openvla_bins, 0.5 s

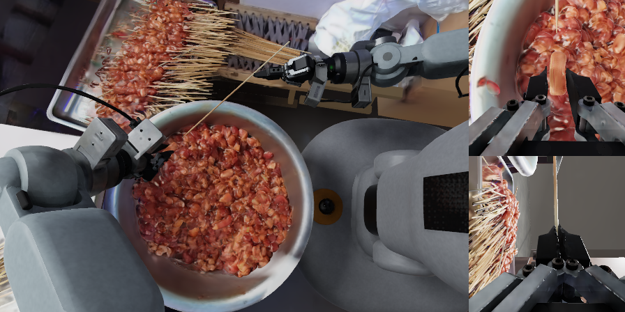R 51 -182 673, -100 8 -2, 1 -18 -98, 2. L -140 -14 636, 33 -16 93, 69 71 -13, 16. Camera 1076, 0 -18 -98

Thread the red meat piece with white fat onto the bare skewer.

128 128 128 128 128 128 0 132 124 129 128 128 128 37
